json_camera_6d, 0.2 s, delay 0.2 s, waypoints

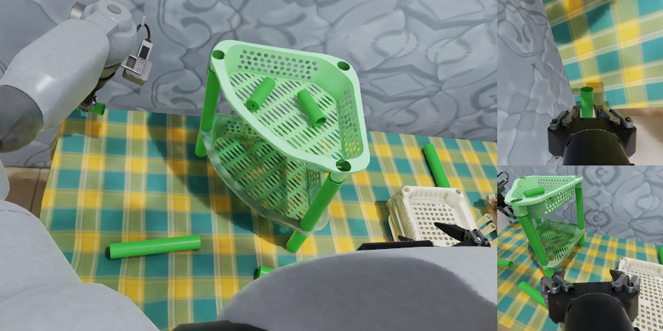R 310 119 814, -46 -28 84, 89 -20 41, 90. L -354 -134 976, -42 28 86, -20 90 -39, 28. Camera 846, 22 -58 -79
{"right": {"position": [0.310, 0.119, 0.814], "rotation": [-0.056, -0.938, -0.343, 0.888, -0.204, 0.413], "gripper": 0.090}, "left": {"position": [-0.354, -0.134, 0.976], "rotation": [0.885, 0.332, 0.325, -0.196, 0.901, -0.387], "gripper": 0.028}}

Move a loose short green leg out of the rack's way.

{"right": {"position": [0.255, 0.145, 0.828], "rotation": [-0.030, -0.985, -0.172, 0.869, -0.111, 0.482], "gripper": 0.090}, "left": {"position": [-0.347, -0.096, 0.954], "rotation": [0.886, 0.333, 0.322, -0.196, 0.900, -0.390], "gripper": 0.012}}
